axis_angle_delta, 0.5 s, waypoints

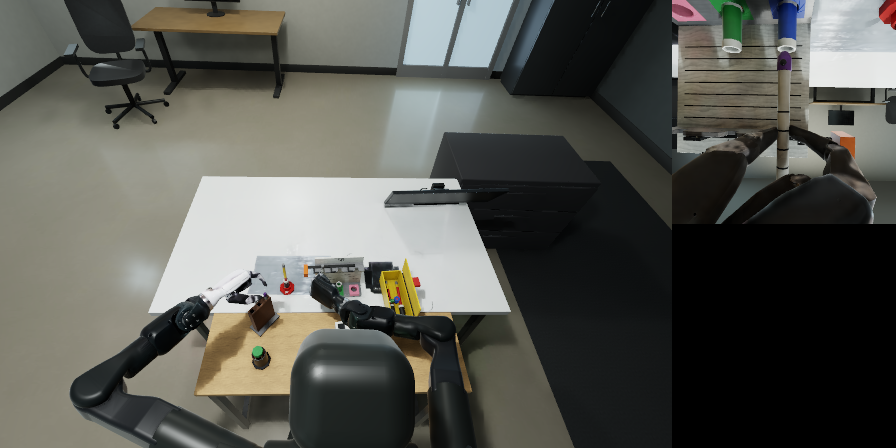R 555 77 152, 93 1 -36, -2 100 -2, 9, tips 5 103 174, 7 133 189, -8 97 125, -27 96 127, -46 98 126. L 429 250 287, -7 -89 -45, 89 -26 37, 29, tips 37 97 157, 40 150 167, 39 104 106, 57 107 99, 74 111 95. Camera -47 37 1144, 66 0 -75, 3 -100 3

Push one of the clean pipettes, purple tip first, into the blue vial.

right position: 0.5 -0.3 -0.5; rotation: 0.04 -0.97 0.24 2.1; gripper: 0.1; thumb: 0.0 0.0 0.0
left position: -0.2 -0.2 0.1; rotation: 0.44 -0.37 -0.82 0.6; gripper: 3.5; thumb: 0.0 0.1 0.0; index: 0.0 0.0 0.0
